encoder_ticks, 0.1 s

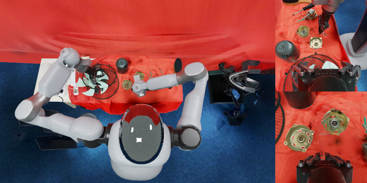R joints -161 -78 88 104 148 1 59, 390 35 13, 28 7 -96, 24 -97 -1, 14. L joints 12 -12 25 -102 -21 19 84, 389 271 208, -4 -47 -88, -100 9 0, 100. Camera -33 10 1287, 30 1 -95, 5 -100 0
221,1163,3051,3233,3731,2054,2718,14,2185,1906,2333,888,1805,2259,3001,100

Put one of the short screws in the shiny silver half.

218,1160,3049,3229,3728,2055,2715,12,2185,1906,2333,888,1805,2259,3001,99
